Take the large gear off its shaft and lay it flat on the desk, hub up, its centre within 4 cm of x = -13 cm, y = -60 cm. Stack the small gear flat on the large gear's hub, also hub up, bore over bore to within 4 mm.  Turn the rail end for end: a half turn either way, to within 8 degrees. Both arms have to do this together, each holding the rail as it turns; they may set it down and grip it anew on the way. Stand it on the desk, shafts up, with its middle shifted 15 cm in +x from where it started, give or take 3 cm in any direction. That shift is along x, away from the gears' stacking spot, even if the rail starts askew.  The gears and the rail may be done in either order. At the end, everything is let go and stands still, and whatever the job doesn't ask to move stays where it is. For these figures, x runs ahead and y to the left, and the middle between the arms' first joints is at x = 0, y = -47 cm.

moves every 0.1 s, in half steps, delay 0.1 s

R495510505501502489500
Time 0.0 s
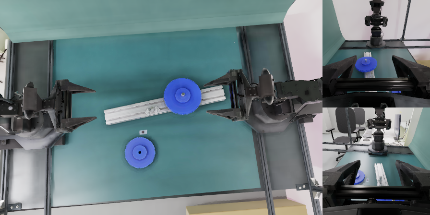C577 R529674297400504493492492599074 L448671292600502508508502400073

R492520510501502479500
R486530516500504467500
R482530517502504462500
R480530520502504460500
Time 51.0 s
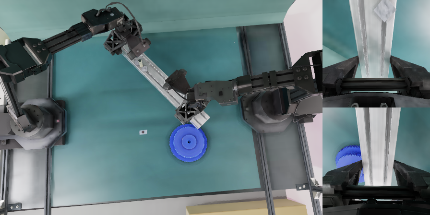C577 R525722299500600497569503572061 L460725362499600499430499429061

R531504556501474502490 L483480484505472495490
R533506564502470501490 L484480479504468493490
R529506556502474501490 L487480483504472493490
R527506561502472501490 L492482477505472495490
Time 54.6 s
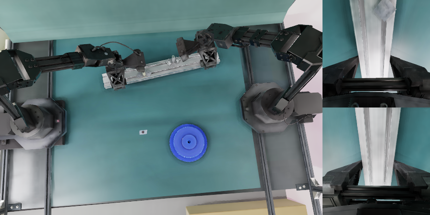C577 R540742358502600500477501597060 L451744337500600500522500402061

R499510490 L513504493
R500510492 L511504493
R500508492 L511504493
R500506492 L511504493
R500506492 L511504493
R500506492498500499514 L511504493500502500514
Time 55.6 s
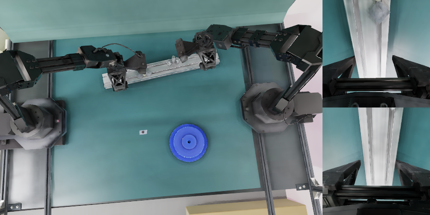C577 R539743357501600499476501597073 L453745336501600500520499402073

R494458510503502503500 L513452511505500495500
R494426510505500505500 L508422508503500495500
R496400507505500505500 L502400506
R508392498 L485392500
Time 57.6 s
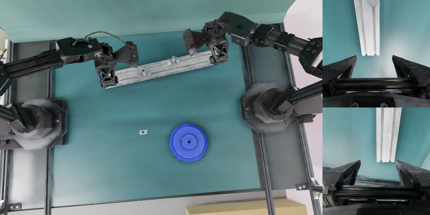C577 R544719353501600499476501597073 L448720333501600499520499402074

hold
hold
hold
hold
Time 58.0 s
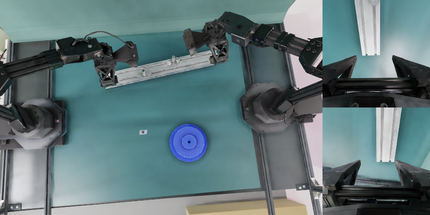C577 R544719353502600499476501597073 L448720333501600499520499402074

hold
hold
hold
hold
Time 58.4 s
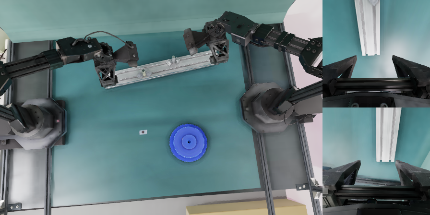C577 R544719353502600499476501597073 L448720333501600499520499402074

hold
hold
hold
hold
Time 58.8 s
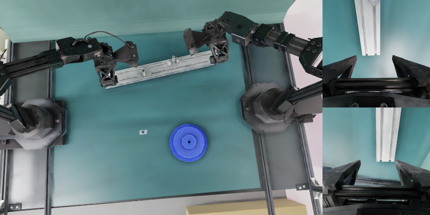C577 R544719353502600499476501597073 L448720333501600499520499402074

done
